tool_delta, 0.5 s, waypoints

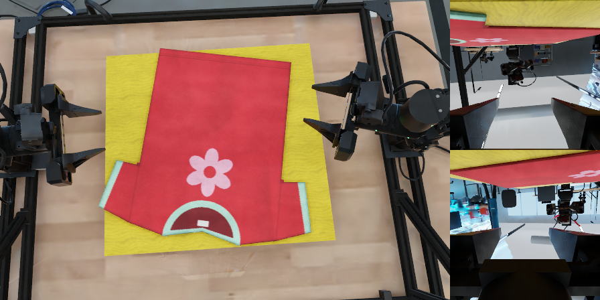R 170 628 230, -94 19 28, -29 -7 -95, 69. L -248 623 174, 98 12 16, -16 -5 99, 69. Camera 812, -1 98 22, 100 1 0

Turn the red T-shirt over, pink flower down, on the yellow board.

R528656498466549483472 L528402501541547514472
